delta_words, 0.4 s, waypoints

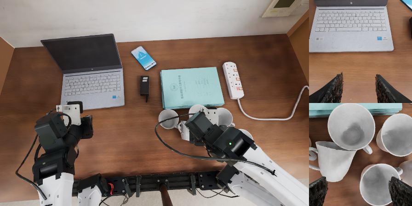R 195 648 130, 13 91 39, 99 -13 -3, 79. L -273 616 174, -4 71 70, 100 -1 7, 42. Camera 789, -1 93 36, 100 1 0

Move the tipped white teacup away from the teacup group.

R left 43 up 2 near 12 tipaway 5 cw 9 tipright 3 open 1 L tipaway 0 open 1
